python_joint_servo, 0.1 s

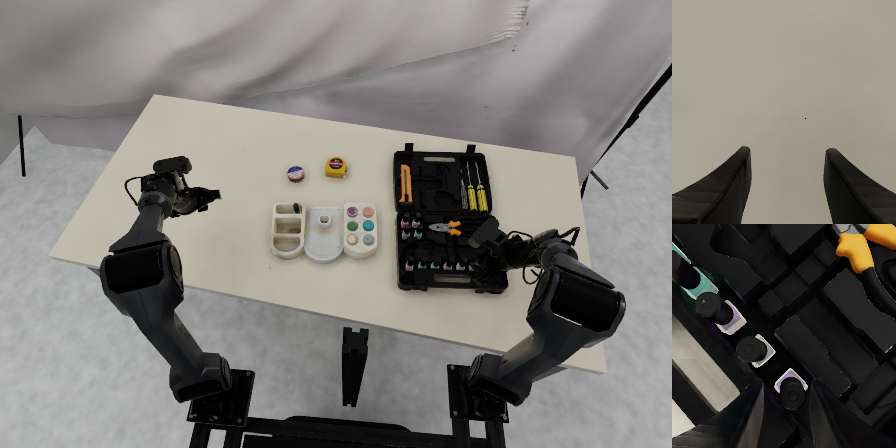R joints -22 97 -43 37 39 -99, 292 -329 60, 30 28 -91, 69 -73 0, 25. L joints 19 105 -72 -1 40 1, 415 386 136, 36 9 -93, 24 -97 0, 39. Camera -132 15 962, 51 1 -86, 0 -100 -2
right.servo_j([-0.385, 1.692, -0.745, 0.653, 0.679, -1.732])
right.gripper.move(0.025)
left.servo_j([0.339, 1.825, -1.261, -0.013, 0.691, 0.025])
left.gripper.move(0.039)

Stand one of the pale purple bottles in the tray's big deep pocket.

right.servo_j([-0.381, 1.693, -0.756, 0.644, 0.681, -1.722])
right.gripper.move(0.023)
left.gripper.move(0.040)
